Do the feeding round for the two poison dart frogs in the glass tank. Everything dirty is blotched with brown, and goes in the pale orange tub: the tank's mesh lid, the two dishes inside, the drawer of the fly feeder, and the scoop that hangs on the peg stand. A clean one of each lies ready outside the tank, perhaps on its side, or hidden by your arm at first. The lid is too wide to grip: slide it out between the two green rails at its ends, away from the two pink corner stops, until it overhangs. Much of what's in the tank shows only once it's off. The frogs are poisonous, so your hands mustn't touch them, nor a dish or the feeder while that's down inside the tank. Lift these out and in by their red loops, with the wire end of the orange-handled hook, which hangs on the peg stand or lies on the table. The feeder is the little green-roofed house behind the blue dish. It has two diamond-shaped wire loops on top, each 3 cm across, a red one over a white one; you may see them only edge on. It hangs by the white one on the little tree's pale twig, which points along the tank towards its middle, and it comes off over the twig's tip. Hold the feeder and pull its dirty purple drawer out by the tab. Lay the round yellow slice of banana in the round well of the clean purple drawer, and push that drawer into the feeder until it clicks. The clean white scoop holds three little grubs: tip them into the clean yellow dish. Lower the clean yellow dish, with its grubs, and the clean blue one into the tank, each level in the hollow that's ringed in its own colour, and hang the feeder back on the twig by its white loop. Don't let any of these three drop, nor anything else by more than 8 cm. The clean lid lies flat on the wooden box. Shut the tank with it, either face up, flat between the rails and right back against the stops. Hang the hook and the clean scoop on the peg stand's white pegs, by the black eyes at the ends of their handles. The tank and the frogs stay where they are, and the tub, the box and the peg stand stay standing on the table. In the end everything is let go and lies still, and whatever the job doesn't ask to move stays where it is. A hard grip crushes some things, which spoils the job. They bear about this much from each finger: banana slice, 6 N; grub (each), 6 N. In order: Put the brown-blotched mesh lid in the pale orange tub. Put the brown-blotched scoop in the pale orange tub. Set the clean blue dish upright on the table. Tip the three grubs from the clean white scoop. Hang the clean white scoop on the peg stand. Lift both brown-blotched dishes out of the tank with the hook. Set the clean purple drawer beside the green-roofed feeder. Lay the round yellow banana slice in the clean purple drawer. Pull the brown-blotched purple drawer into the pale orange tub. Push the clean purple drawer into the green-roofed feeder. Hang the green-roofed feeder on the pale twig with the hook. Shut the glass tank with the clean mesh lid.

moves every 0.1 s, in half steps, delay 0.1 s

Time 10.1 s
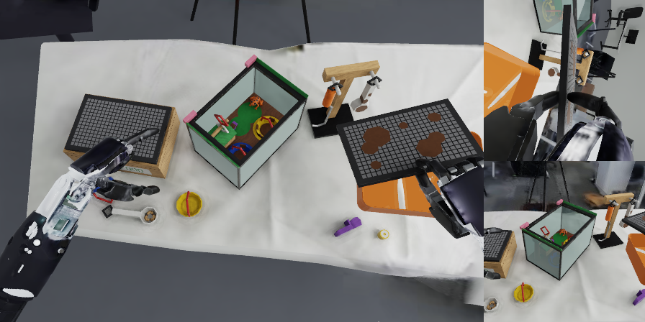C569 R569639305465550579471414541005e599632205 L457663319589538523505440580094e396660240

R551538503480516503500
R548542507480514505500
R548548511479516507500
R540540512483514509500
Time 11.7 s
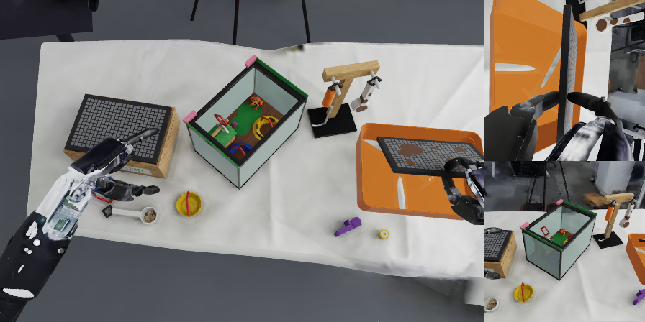C569 R592662312476570567500431573005e598637212 L457663319589538523505440580094e396660240

R503508506499502504500
R501504504
hold
hold
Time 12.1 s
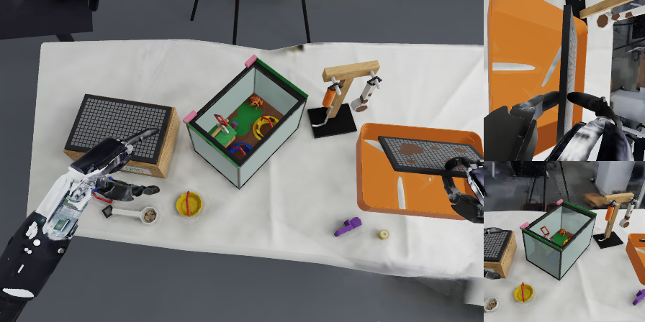C569 R593663312476571567503432573005e597637213 L457663319589538523505440580094e396660240

hold
R498518500
R498532500
R498536500
R500526500
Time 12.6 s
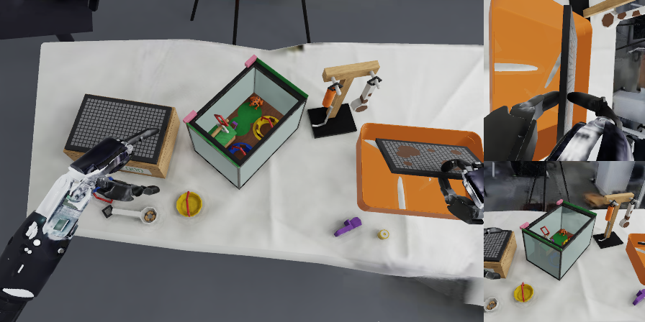C569 R593667313475571567502432573005e597639214 L457663319589538523505440580094e396660240

R500520500
R500516500
R498514500
R498512500
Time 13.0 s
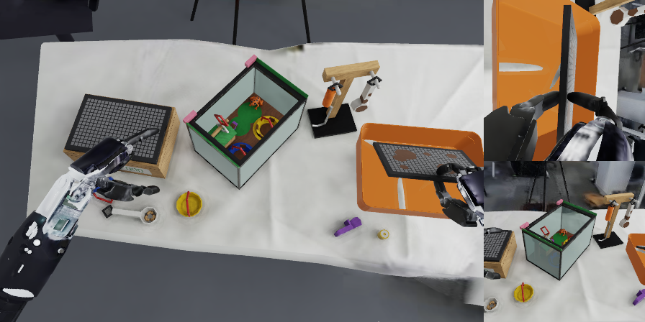C569 R593671312475571566503432573005e596641214 L457663319589538523505440580094e396660240

R500512502
R500512502
R498512500
R498508500
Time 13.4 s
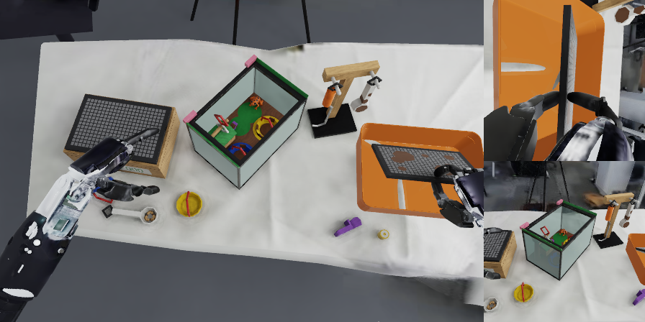C569 R593673313475571566503432573005e595641214 L457663319589538523505440580094e396660240

R500504500500500500539
R500502500500500498539
R500500500500500498524
R500500500500500500506
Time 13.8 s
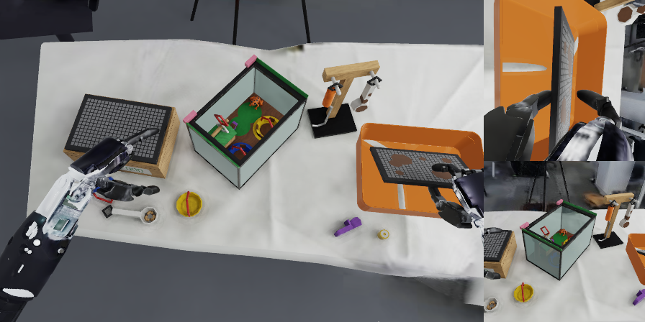C569 R593674313476571566502432573030e595642214 L457663319589538523505440580094e396660240

hold
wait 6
R503478490500500500507
R507456479500500500507
R504458487501508510505
